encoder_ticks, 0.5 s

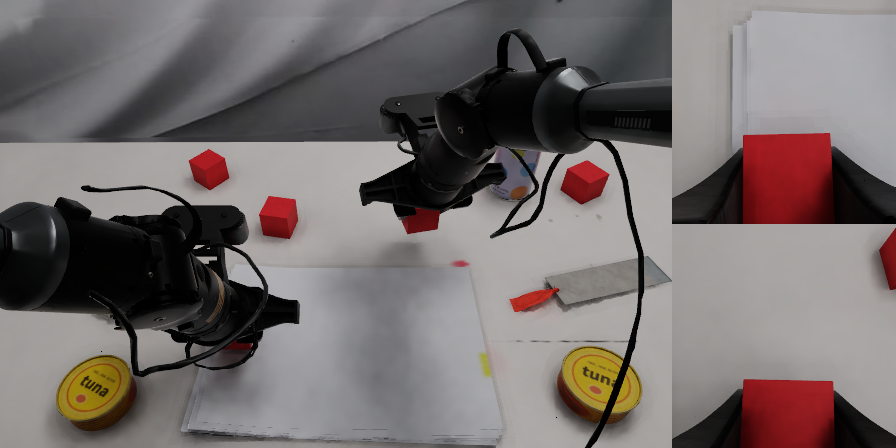R joints 26 121 -91 -13 35 23, 483 -94 70, 46 11 -88, 20 -98 -2, 39. L joints -38 107 -51 40 21 -70, 335 124 40, 47 -1 -88, -3 -100 -1, 40. Camera 10 -13 488, 73 4 -69, 1 -100 -4
2342,3429,1018,1902,2451,2311,39,1621,3268,1469,2503,2292,1253,40

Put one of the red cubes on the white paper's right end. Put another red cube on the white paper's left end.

2473,3189,1445,1602,2382,2840,0,1619,3275,1475,2520,2280,1232,0
